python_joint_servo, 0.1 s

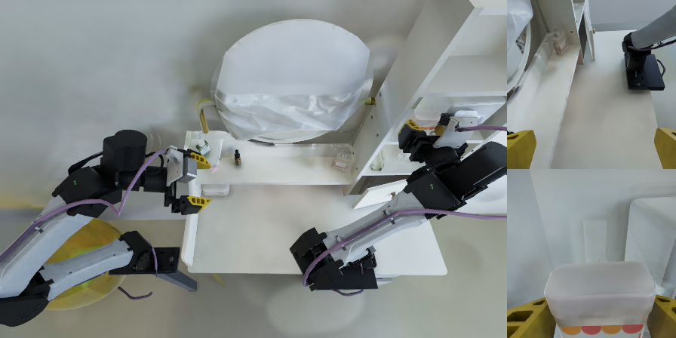R joints -66 45 59 -28 -63 -13, 216 -431 394, 99 -4 -11, -4 -100 0, 59. L joints -43 46 59 -43 37 24, 110 74 324, 11 -91 -41, -99 -8 -7, 83. Camera -172 -37 878, 50 0 -87, -1 -100 -1
right.servo_j([-1.154, 0.782, 1.025, -0.491, -1.101, -0.221])
right.gripper.move(0.059)
left.servo_j([-0.744, 0.811, 1.030, -0.759, 0.638, 0.418])
left.gripper.move(0.083)

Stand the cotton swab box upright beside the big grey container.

right.servo_j([-1.110, 0.812, 1.015, -0.435, -1.099, -0.216])
right.gripper.move(0.037)
left.gripper.move(0.084)
